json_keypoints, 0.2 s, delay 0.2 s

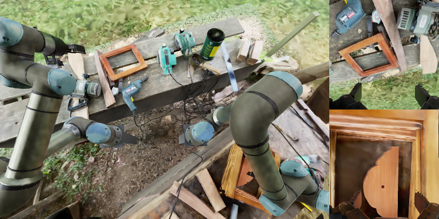R -256 -612 120, 10 23 -97, 39 88 25, 87. L 380 360 433, 50 -1 -86, 0 100 -1, 87. Camera -85 -76 989, 28 -1 -96, -1 -100 0
{"right": {"points": [-268.1, -639.9, 236.1, -277.0, -659.2, 106.5, -234.8, -564.6, 133.7]}, "left": {"points": [319.8, 360.8, 536.3, 380.1, 413.3, 432.0, 380.1, 305.8, 433.3]}}

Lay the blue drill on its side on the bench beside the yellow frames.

{"right": {"points": [-267.5, -641.5, 261.1, -276.7, -661.5, 131.4, -234.2, -566.4, 158.4]}}
